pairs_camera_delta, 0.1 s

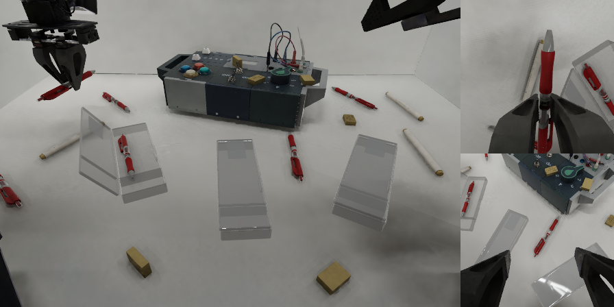R 174 -141 289, -41 21 89, 87 -22 45, 68. L -299 -137 510, 1 81 59, 97 13 -20, 9. Camera 312, 0 -81 -59

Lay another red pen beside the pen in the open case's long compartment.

R: position x=+0 y=+0 z=+0 rotation rx=+0.0 ry=+0.0 rz=+0.1 | L: position x=+38 y=-6 z=-25 rotation rx=+0.4 ry=-5.1 rz=-3.7 grip=-9
